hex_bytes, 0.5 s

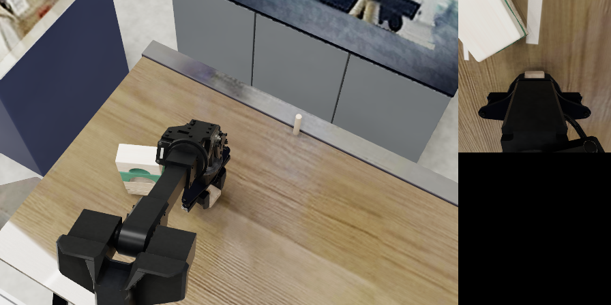R -31 813 402, -1 100 3, 57 -2 82, 28. Camera 841, 0 87 50, 100 0 0

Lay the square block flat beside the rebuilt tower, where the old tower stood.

7F17F789182B7B47DB9C2
